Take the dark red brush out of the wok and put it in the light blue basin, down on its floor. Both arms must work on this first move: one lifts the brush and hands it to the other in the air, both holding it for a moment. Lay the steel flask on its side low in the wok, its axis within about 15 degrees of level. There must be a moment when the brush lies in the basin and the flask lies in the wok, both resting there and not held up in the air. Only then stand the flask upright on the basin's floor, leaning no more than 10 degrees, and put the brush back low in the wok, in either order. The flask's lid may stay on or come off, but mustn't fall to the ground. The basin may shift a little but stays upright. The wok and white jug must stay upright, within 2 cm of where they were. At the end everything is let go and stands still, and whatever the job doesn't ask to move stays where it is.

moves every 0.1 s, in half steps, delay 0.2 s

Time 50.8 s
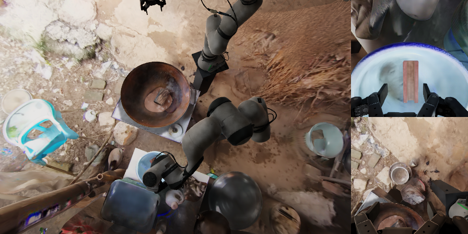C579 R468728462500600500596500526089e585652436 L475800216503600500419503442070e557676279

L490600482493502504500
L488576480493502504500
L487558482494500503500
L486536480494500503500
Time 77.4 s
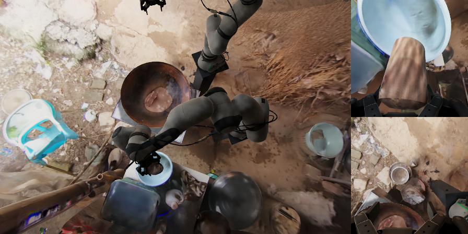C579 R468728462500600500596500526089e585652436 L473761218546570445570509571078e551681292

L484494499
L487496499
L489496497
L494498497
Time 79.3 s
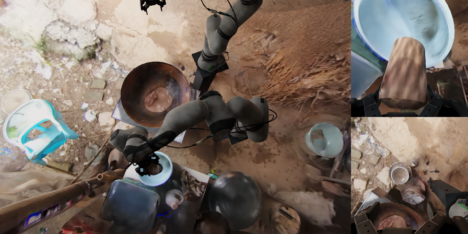C579 R468728462500600500596500526089e585652436 L472770218550569449569504572078e546689290

L487606496494498506490
L486600495496498507490
L486594495496498507490
L487580496497498509490
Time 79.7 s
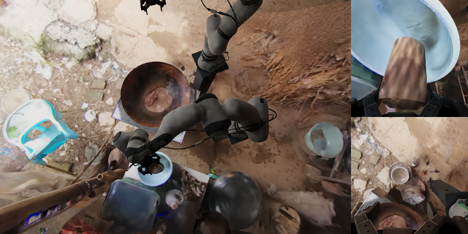C579 R468728462500600500596500526089e585652436 L472783218552568449569503573078e543694289

L486566495497498509490
L486550495497498509490
L486540495497498509490
L487526496497498509490
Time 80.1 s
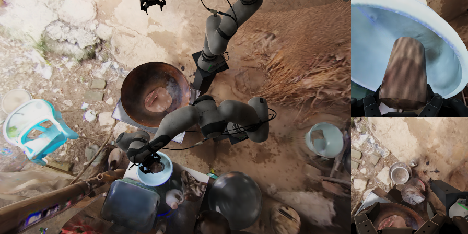C579 R468728462500600500596500526089e585652436 L472794218552568449569503573078e541699289

L487518496497498509490
L487512496497498509490
L487510496497498509490
L489510497497498509490
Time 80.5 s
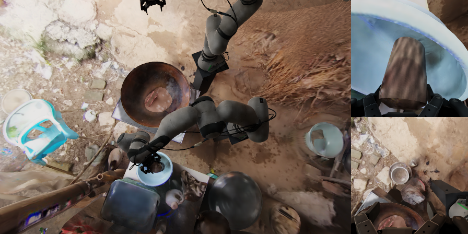C579 R468728462500600500596500526089e585652436 L472796218552568449568503573078e540700289

L489510497497498509490
L491510497497500506490
L496508499
L500504500
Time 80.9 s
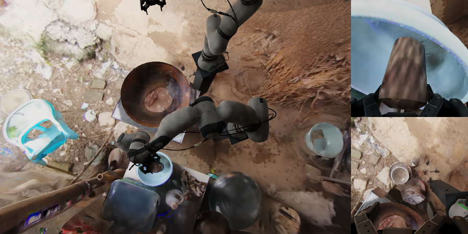C579 R468728462500600500596500526089e585652436 L470797218550569448568505573078e540701288

hold
hold
L503498500
L503498500
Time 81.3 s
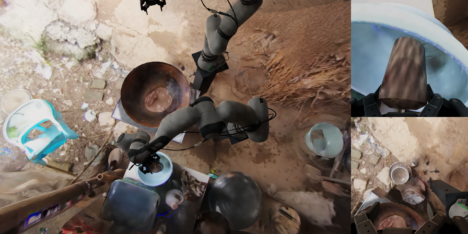C579 R468728462500600500596500526089e585652436 L470797218550569448568506573078e540701288

L503498500500500500514
L503498500500500500511
L503498500500500500511
L503498500500500500506
L494486509
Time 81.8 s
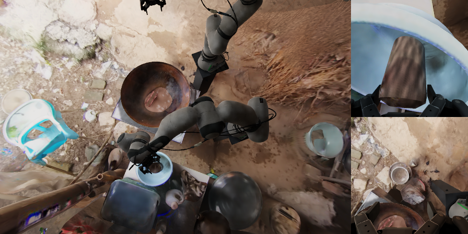C579 R468728462500600500596500526089e585652436 L470797218550569448568506573089e540701288

L485472519
L471450533
L461430549
L455406560
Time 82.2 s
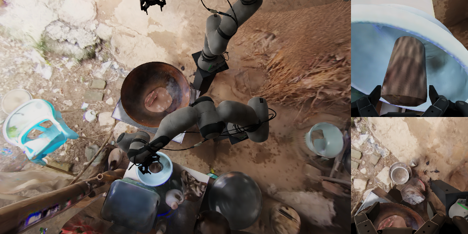C579 R468728462500600500596500526089e585652436 L468795219549570448568507573089e540701289

L451392564
L455384560503500494500
L458382551503502494500
L465400541504502493500
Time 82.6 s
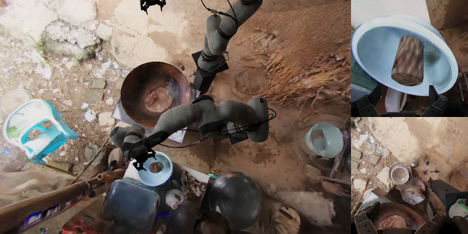C579 R468728462500600500596500526089e585652436 L462780226548570447567509573089e540701290

L471416536504502493500
L475446529503502491500
L479466521503502494500
L483492514503502494500e474604475
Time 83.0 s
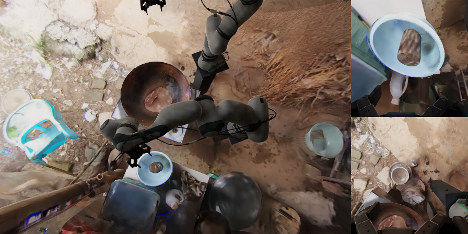C579 R468728462500600500596500526089e585652436 L458762232548570447567509574089e539704290

L490508510503502494500e479586479
L496514507504502493500
L500514503503502494500
L502514507503502494500e491542494
